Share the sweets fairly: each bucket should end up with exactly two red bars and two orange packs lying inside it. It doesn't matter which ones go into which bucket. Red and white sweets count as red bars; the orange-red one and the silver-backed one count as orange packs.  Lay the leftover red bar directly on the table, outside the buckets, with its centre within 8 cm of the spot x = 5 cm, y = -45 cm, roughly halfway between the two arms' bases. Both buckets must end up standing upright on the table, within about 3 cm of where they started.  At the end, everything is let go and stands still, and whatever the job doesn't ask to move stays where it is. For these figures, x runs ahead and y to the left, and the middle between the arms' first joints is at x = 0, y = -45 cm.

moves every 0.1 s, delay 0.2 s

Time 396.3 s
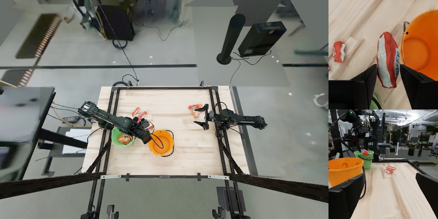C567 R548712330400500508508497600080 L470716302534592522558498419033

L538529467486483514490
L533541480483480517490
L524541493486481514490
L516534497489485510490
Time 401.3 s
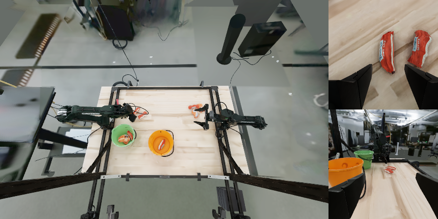C567 R548712330400500508508497600080 L430749349528587541582500443048

L504515506
L503511504
L503509504
L502507503
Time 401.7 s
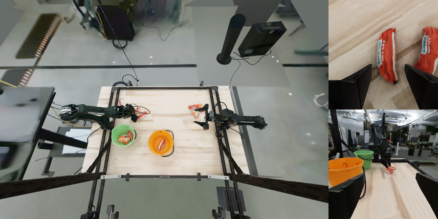C567 R548712330400500508508497600080 L431757351528587541582500443048

L501505503
L501503501500501500460
L500502500500500500460
L499501500500500500463
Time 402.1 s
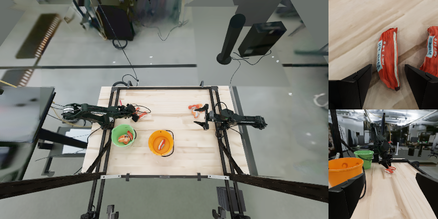C567 R548712330400500508508497600080 L432759353528587541582500443043

L499501499500500500468
L499502500500500500468
L499501500500500500468
hold
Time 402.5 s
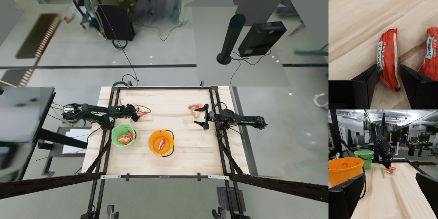C567 R548712330400500508508497600080 L432759353529586541582500442033

hold
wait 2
L501490497
L504479495499501501490
L514466485498503502490
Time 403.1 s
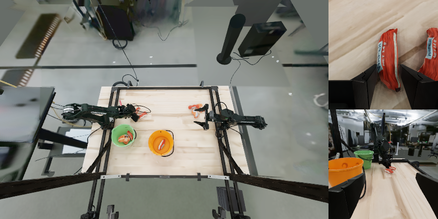C567 R548712330400500508508497600080 L433759353529586541582500442033

L522460476498505502490
L528457464498507503490
L531458460498507504490
L534460456499508503490
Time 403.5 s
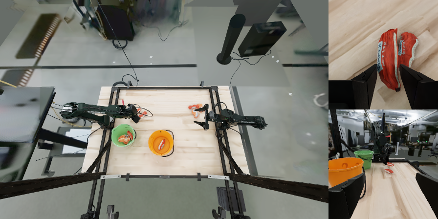C567 R548712330400500508508497600080 L438746345528589537578501438033

L534462455499507503490
L534464453500508503490
L534465453500508503490
L536468452500508502490
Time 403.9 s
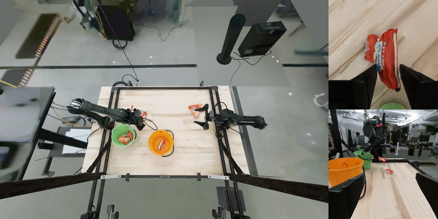C567 R548712330400500508508497600080 L452731327526591533571505430033

L537469451499507502490
L538475449498507502490
L539478448497507502490
L541496450492504505490
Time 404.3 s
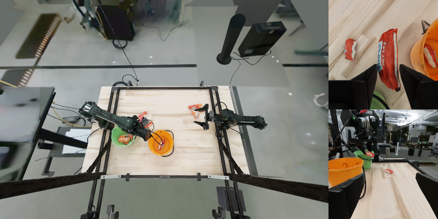C567 R548712330400500508508497600080 L466719308526592530563507423033

L542509453488501508490
L538529467485496512490
L533540478483493514490
L524539490486492512490
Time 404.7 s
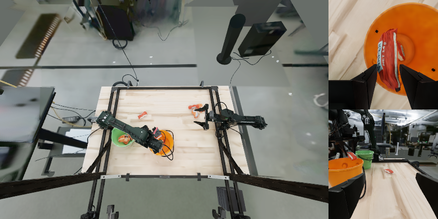C567 R548712330400500508508497600080 L483721289518597517560504420033

L516532495491493508490
L509523499495496504490
L506519500497497502490
L503513500
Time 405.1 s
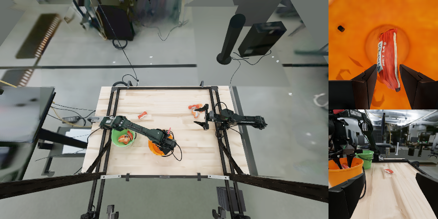C567 R548712330400500508508497600080 L491736285501600502568501426033

L502510500
L501505499
hold
hold
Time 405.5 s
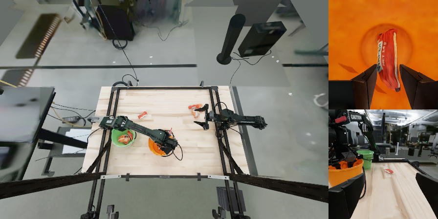C567 R548712330400500508508497600080 L492741285500600500569500428033

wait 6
L501500500499500501514
L500499501499500501511
L500499500499500500509
L500499501
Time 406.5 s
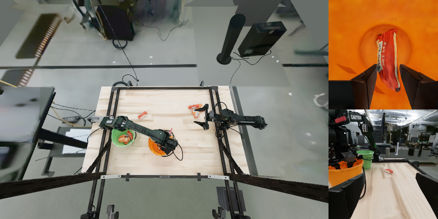C567 R548712330400500508508497600080 L492741285500600500569500428038

L499485501
L498470504500501499500
L492452512500502496500
L486444520500502494500
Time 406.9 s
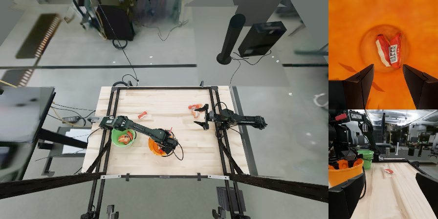C567 R548712330400500508508497600080 L492738285501600499569499428042

L477454536500503496512
L468468547500504500512
L463492555499504504507
L461507556498504506500
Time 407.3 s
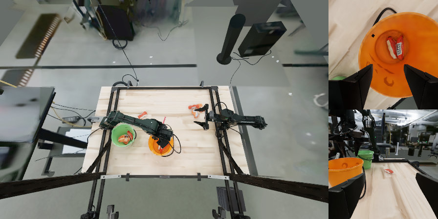C567 R548712330400500508508497600080 L485718295506600499566495425050

L461519556498503506500
L463522555498503505500
L464526554499502503500
L464529554500501502500
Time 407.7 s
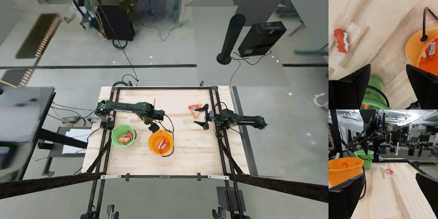C567 R548712330400500508508497600080 L470721318499600497563498423053

L468529548501500501500
L472528542502499500500
L480525530503499498500
L486521522502499498500
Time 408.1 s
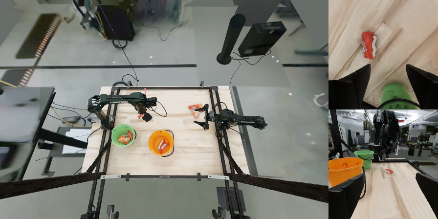C567 R548712330400500508508497600080 L456732338497600496563499422053

L492518512
L495515507501499499500
L498508502
L500503501
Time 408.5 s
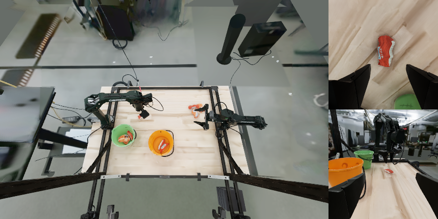C567 R548712330400500508508497600080 L451740346499600499564500423053

hold
hold
L500511500
L501523501
L501529501
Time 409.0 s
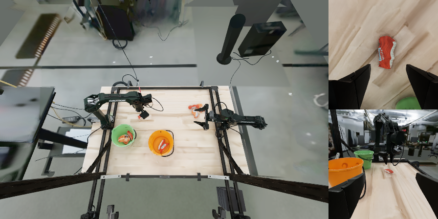C567 R548712330400500508508497600080 L450742346499600500563500423053

L502528500
L501523500
L500519500
L500514500
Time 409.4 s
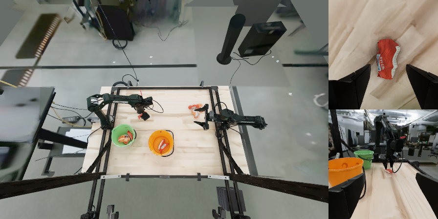C567 R548712330400500508508497600080 L451753347499600499564500423053

L500512500
L500508500
L500507500
L500504500500500500460
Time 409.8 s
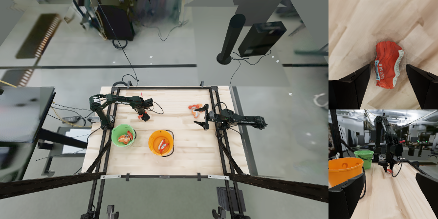C567 R548712330400500508508497600080 L450758347499600500564500423053

L500502500500500500460
L500501500499500500460
L499501500499500500465
L500501500500500500465
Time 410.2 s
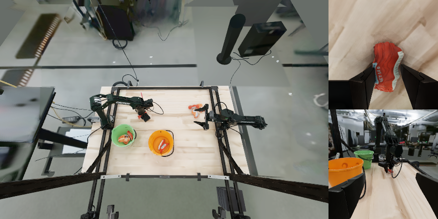C567 R548712330400500508508497600080 L451759347500600500564500423036

L499501500500500500465
hold
hold
hold
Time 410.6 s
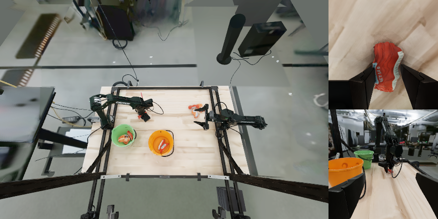C567 R548712330400500508508497600080 L451759347500600500564500423036

hold
L499488498
L498475497499500502490
L495459490498500503490
L491451484497499504490
L486446476495499504490
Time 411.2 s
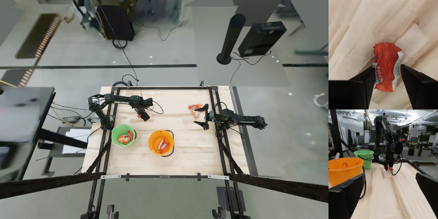C567 R548712330400500508508497600080 L450753346499600499563500423036

L483444470494499504490
L480447463496499502490
L477451459
L474464452502498499490
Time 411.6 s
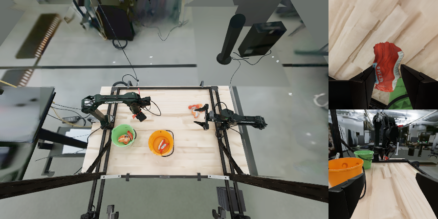C567 R548712330400500508508497600080 L445731336493599493564499423036

L472474447504498497490
L471491444505498496490
L470503443506498495490
L475523453504498497490
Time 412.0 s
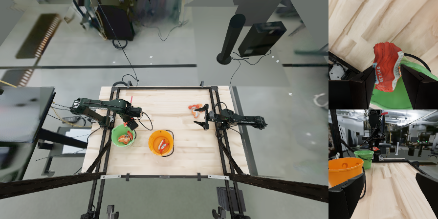C567 R548712330400500508508497600080 L434718316495600497566501425035

L482537464501497498490
L491540480499498500490
L497535490497499500490
L500526497
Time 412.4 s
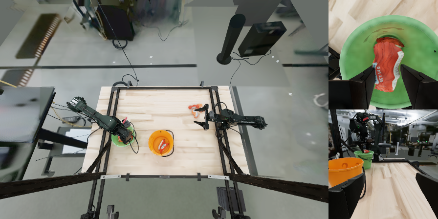C567 R548712330400500508508497600080 L425728299499600502568502427035

L500521499
L500514499
L499511500
L501506500
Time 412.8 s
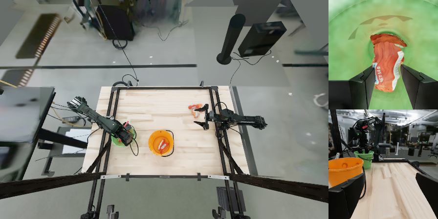C567 R548712330400500508508497600080 L425738297499600500569501427035

L500502501
hold
hold
hold
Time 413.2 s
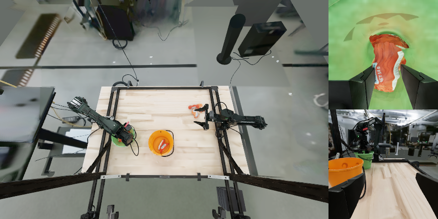C567 R548712330400500508508497600080 L425740297499600500569501427035

hold
R501505502497504495477 L501500499499499500514
R503509504494507491477 L501500499499499500511
R506515507491513485486 L500499499500499500510
R508519508488516482500 L500499500
R511522510488521480500 L502484501500502499500
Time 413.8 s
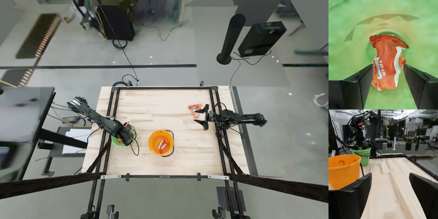C567 R548714331401509514514501599058 L425740297499600500569500428045

R513525511488523480500 L505470502500505497500
R513523509490523484500 L512459506501516489500
R513521508492523487500 L520456510501526483500
R513519507494522490500 L523460513502531478534
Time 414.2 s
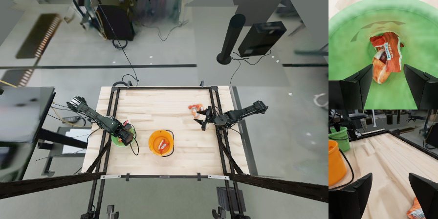C567 R553723335415538536543509590057 L426732298503600500565498424045

R514519508495521492500 L522466513503531477534
R514521508497521494500 L521471512505529474523
R514523507498521494500 L521473512506528473505
R512522506499520495500 L518477510507525474500
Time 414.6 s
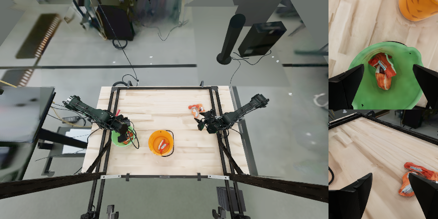C567 R559732338436553555569509572057 L435717302531595495526486404077

R510520506500518495500 L516479510508521475500
R508519505500514497500 L512484506507515481500
R506518506500512498500 L509488505505511485500
R503516505500507498500 L506492503503507489500
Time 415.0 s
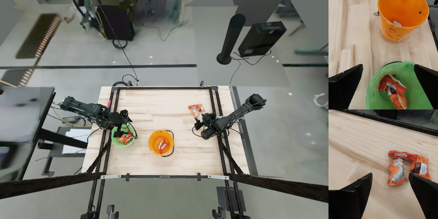C567 R563741340457558569586503551057 L442708306559580488489493401079

R501513505500504499500 L505494502502505492500
R500506502 L502497501502503496500
R501502501 L500499500
L500500499
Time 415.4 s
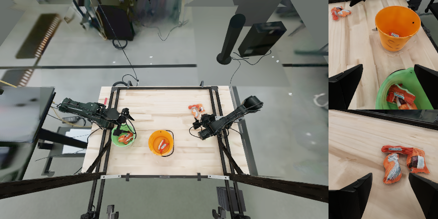C567 R564746342464559572590501543057 L445705308568571484478499402079

hold
hold
hold
hold
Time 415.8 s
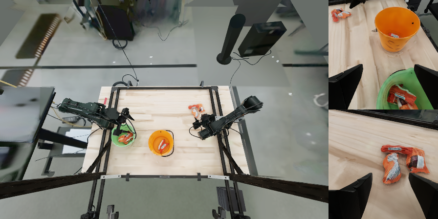C567 R565747342465559573590501543057 L445705308569571484478500403079

R501511502
R502521505501499499500
R501525508
R499524511
R497518511
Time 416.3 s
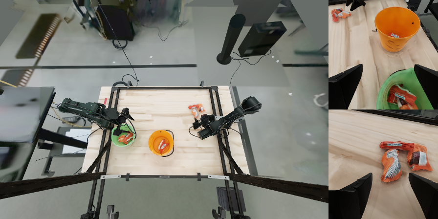C567 R565752343465559573590500543057 L445705308569571484478500403079

R496512510
R496508508
R497506507
R497504505
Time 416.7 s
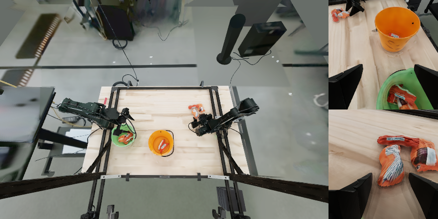C567 R564759348465559573590500544057 L445705308569571484478500403079

R498503504
R499503504
R500502503
R500501502500500500460
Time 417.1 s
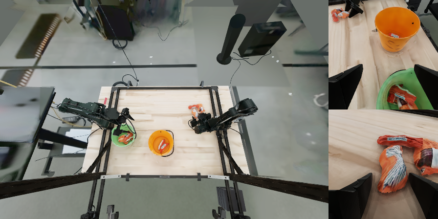C567 R563760350464558573590500544057 L445705308569571484478500403079

R500501500500500500460
R501502500500500499460
R500501500500500500460
R500501500500500500460
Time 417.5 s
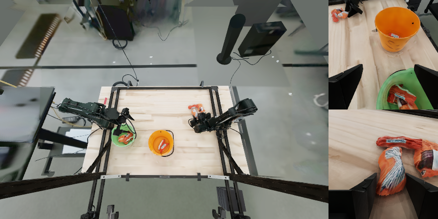C567 R562760350464558573590500544041 L445705308569571484478500403079

R501501499499500500460
hold
hold
hold
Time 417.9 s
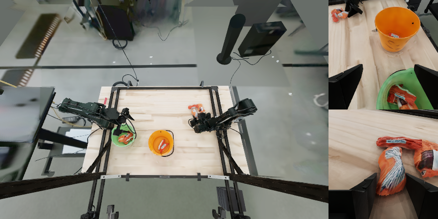C567 R562760350464557574590501544041 L445705308569571484478500403079

hold
R499493499500499499490
R496485497500498498490
R487472489498495495490
R478463482497492493490
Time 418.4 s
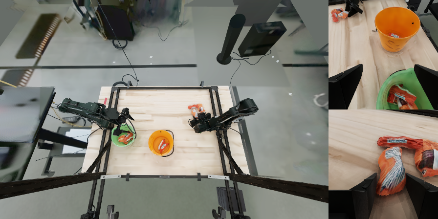C567 R562759350464559572590500544041 L445705308569571484478500403079

R468457473497489491490
R463455467497486489490
R459456462497484488490
R459458461498483488490
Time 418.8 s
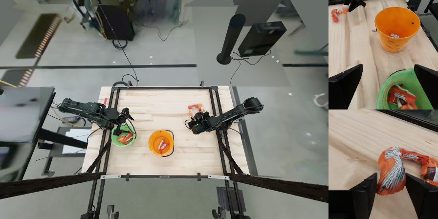C567 R553744341462565566583492555041 L445705308569571484478500403079

R457461460498482489490
R457462459498481489490
R456464458498480490490
R455466457499479490490
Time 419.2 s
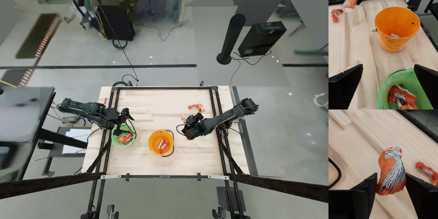C567 R536728325459573554565482574041 L445705308569571484478500403079

R453473456498477490490
R452478455497476489490
R451495454493473486490
R451511455490470484490
